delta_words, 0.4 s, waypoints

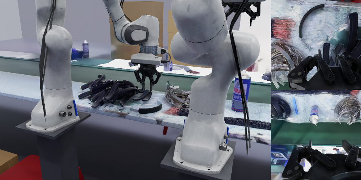R 417 59 1051, 20 89 42, -92 2 40, 88. L 58 370 1183, -2 100 1, -94 -3 34, 35. Camera 449, 0 30 95, 100 0 0

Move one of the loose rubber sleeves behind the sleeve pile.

L left 8 down 4 away 12 ccw 3 tipleft 1 open 1
